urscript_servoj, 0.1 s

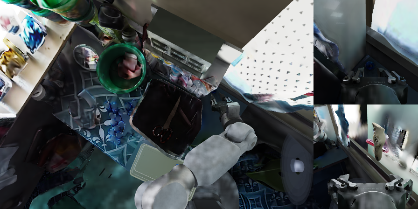R joints -143 48 110 121 55 -31 -50, 297 -458 288, 75 33 -57, 38 -92 -3, 102. L joints 162 78 -89 -72 -146 -3 -53, 662 17 43, 59 8 -81, 13 -99 0, 35. Camera 562 232 986, 6 7 -100, 0 -100 -7
servoj([-2.4888, 0.8424, 1.9244, 2.1091, 0.9617, -0.5389, -0.8679]) # right
rq_move(0) # right
servoj([2.8285, 1.3667, -1.5580, -1.2526, -2.5550, -0.0523, -0.9310]) # left
rq_move(167) # left

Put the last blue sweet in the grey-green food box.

servoj([2.8313, 1.3693, -1.5571, -1.2460, -2.5542, -0.0519, -0.9278]) # left
rq_move(165) # left
